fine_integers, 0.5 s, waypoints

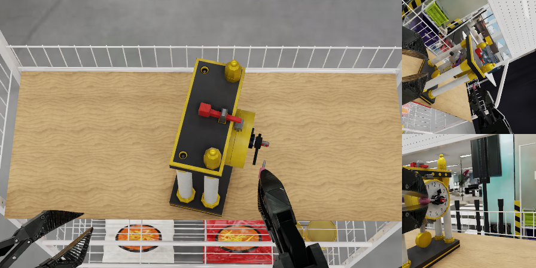R 493 -57 169, 94 31 -13, -14 1 -99, 8. L 423 194 186, 62 -76 -20, -75 -50 -43, 21. Camera 238 30 1025, 35 0 -94, 1 -100 0
49258,-5706,16872,-14164,10885,-8846,806,42260,19371,18641,17589,-13913,17956,2058

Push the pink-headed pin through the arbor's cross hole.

50775,-5554,16654,-13836,10982,-8706,220,42245,19392,18616,17584,-13911,17947,2080
